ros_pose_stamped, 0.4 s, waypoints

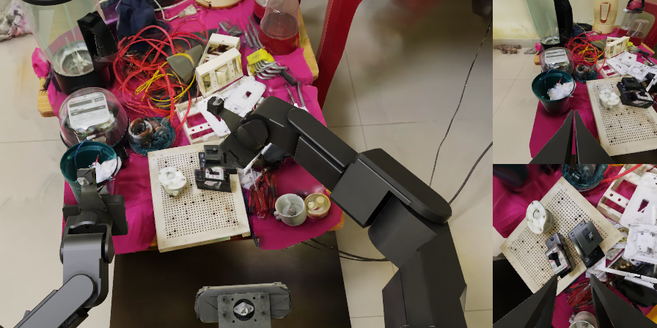R 573 0 128, 16 41 -90, 81 -58 -12, 41. L 454 237 202, 91 0 -41, 0 -100 0, 2. Camera -110 10 1094, 56 -3 -83, -6 -100 0
right_pose: {position: {x: 0.5729, y: -0.0002, z: 0.1280}, orientation: {x: -0.873, y: -0.432, z: -0.167, w: 0.154}}
right_gripper: {position: 0.0410}
left_pose: {position: {x: 0.4536, y: 0.2370, z: 0.2019}, orientation: {x: 0.841, y: 0.000, z: 0.542, w: 0.000}}
left_gripper: {position: 0.0018}

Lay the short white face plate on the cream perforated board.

right_pose: {position: {x: 0.5987, y: -0.0719, z: 0.1280}, orientation: {x: -0.918, y: -0.193, z: -0.224, w: 0.266}}
right_gripper: {position: 0.0422}
left_pose: {position: {x: 0.4537, y: 0.2375, z: 0.2014}, orientation: {x: 0.841, y: -0.002, z: 0.541, w: 0.002}}
left_gripper: {position: 0.0024}
